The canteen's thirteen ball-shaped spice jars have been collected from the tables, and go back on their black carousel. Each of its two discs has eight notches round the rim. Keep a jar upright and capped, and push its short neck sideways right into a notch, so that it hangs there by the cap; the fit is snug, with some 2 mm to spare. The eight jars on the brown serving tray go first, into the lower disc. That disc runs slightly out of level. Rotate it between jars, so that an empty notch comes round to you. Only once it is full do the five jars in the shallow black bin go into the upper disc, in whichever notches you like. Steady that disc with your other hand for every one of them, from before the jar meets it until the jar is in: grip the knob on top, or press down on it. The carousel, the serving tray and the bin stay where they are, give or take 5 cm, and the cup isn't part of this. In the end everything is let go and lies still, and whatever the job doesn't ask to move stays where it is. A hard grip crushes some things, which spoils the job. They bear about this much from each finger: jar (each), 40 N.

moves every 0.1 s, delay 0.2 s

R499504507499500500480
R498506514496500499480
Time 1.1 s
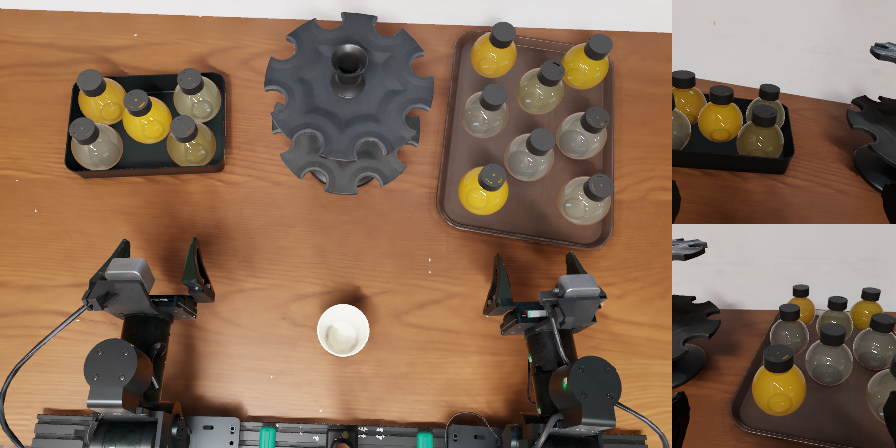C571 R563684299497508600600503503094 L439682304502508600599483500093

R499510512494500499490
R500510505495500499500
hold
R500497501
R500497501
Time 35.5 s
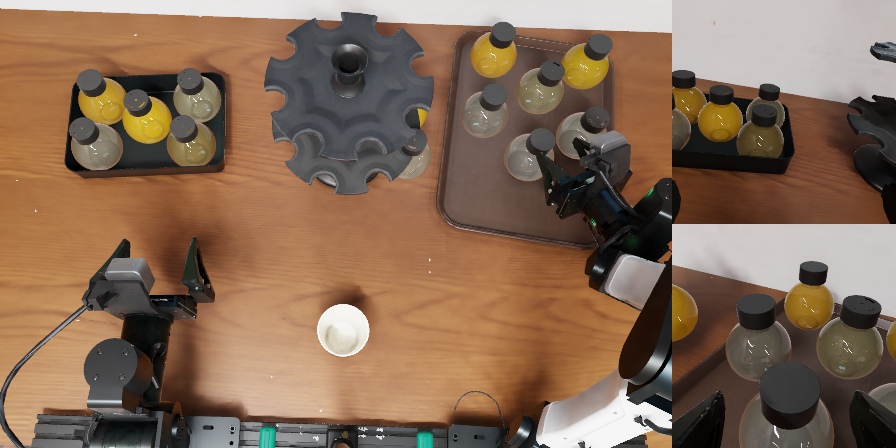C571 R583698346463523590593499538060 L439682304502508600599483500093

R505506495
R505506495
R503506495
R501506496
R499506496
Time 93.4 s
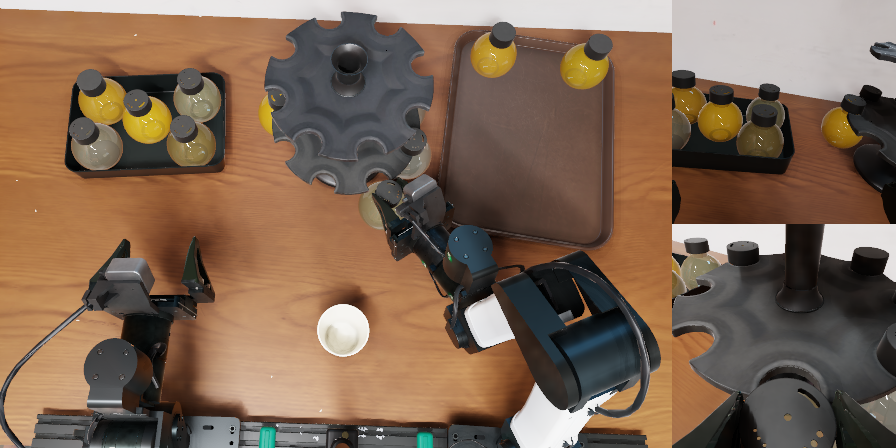C571 R517704331447519582584499554041 L439682304502508600599483500093

R496499506
R494499509501500501500
R494499510
R495502509
R495501509
R496500507501500501500
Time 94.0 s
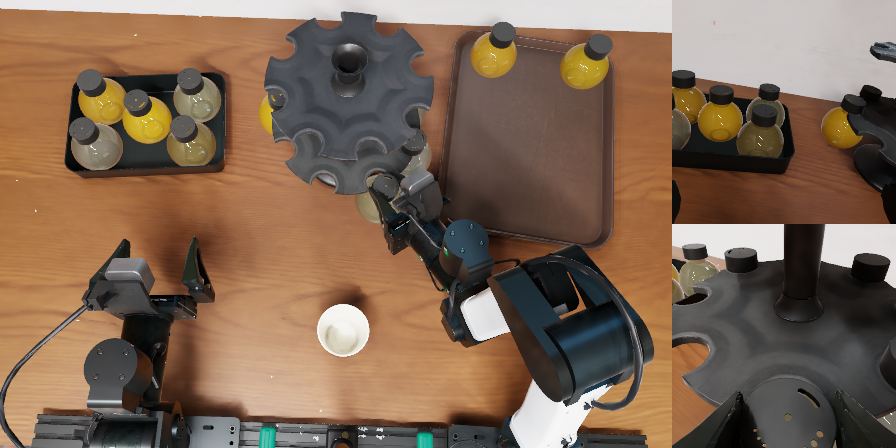C571 R516703334447517583584500554041 L439682304502508600599483500093

R495500507
R495500508
R496500507
R497500504
R498501502
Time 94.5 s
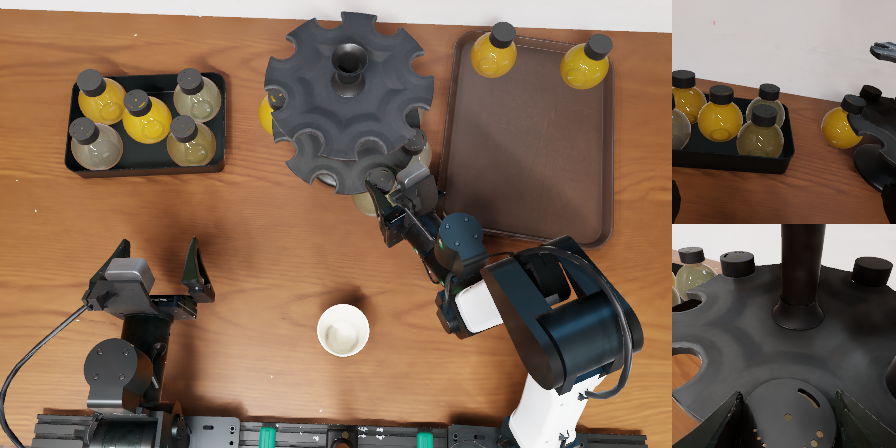C571 R515703337446516583584500554041 L439682304502508600599483500093

R498501502
R498501502
R499500501
R499500501
hold
R505500504500495500519
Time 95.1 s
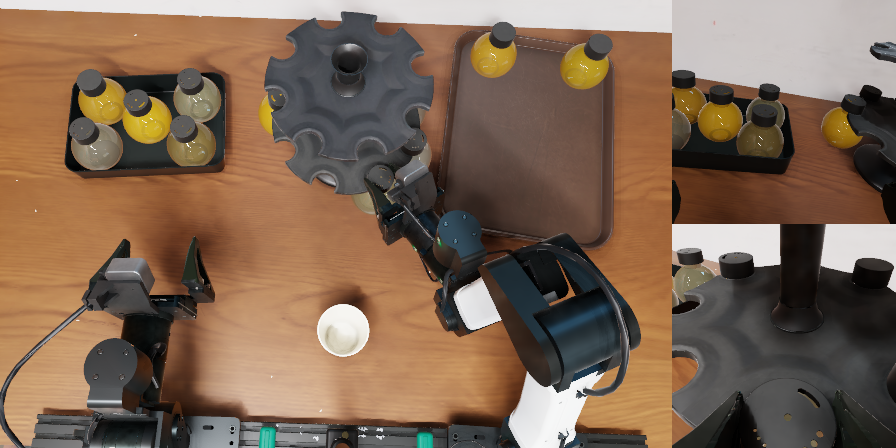C571 R514704337447516583584500554041 L439682304502508600599483500093

R511500507501490500519
R517501511502483500511
R521505511501478499500
R519505511501475498500
R514503508503473498500
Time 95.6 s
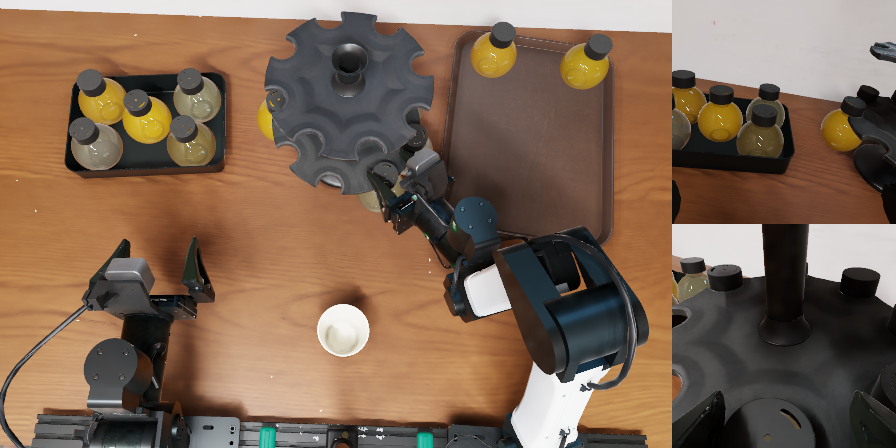C571 R518702342441514579580501560060 L439682304502508600599483500093

R507500505504473499500
R505501503504474499500
R505501502503477499500
R505501503504479500500
R505501502504482500500
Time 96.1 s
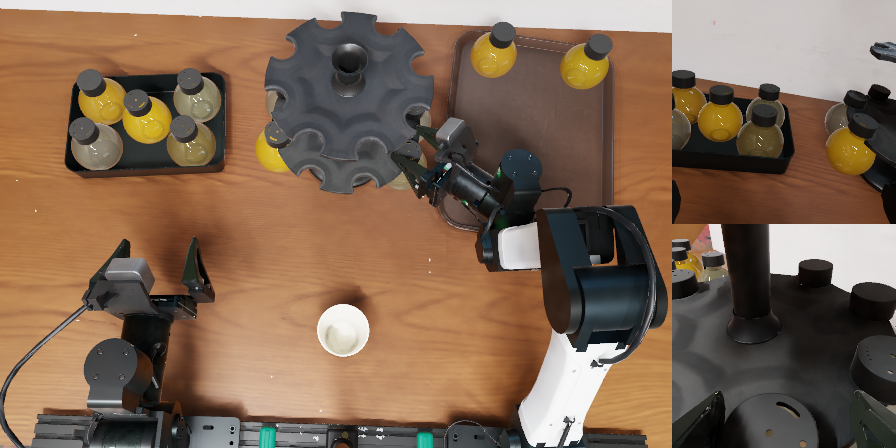C571 R526703351423513562563501578060 L439682304502508600599483500093

R506502502503484500500
R506502500502486500500
R506502500503488500500
R505503498503491500500
R505504497502493500500
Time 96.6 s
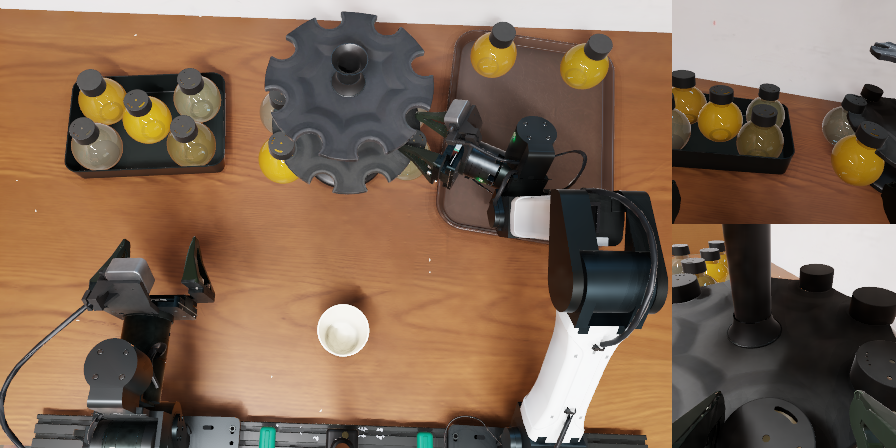C571 R527702356413512548548500588060 L439682304502508600599483500093

R507504492501498500500
R509503489501503500500
R517500486500506499500
R524497485497509499500
R536484488498513498500
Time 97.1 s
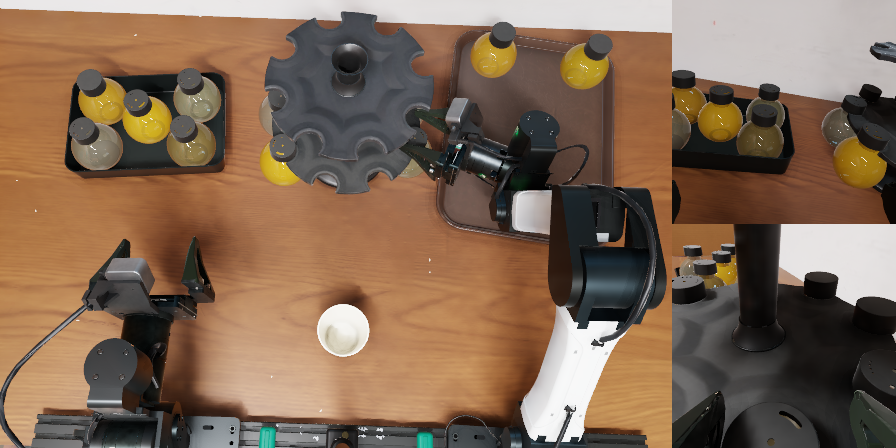C571 R527702355411510544544497590060 L439682304502508600599483500093

R543477489499516498500
R539480490500515498500
R537488503499517498500
R537496514497518498500
R535499517496518498500
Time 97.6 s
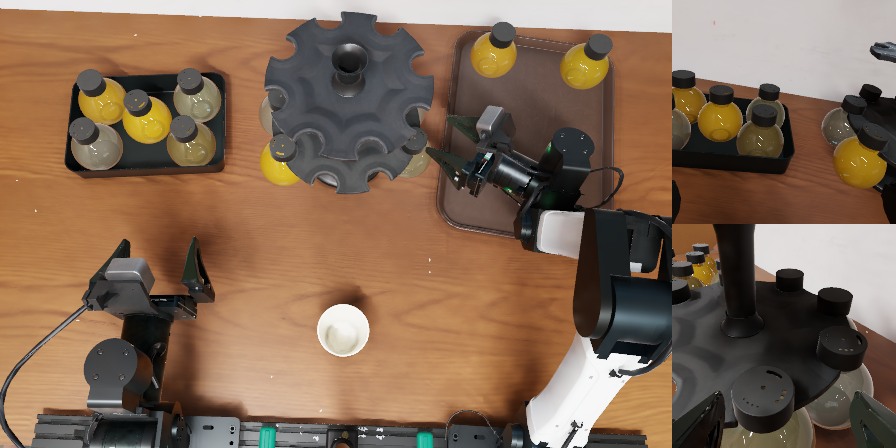C571 R538696352419512557557497582060 L439682304502508600599483500093

R534497525497517498500
R531494534499517498500
R532494540500518498500
R526502528498514499500
R527511527495515500500
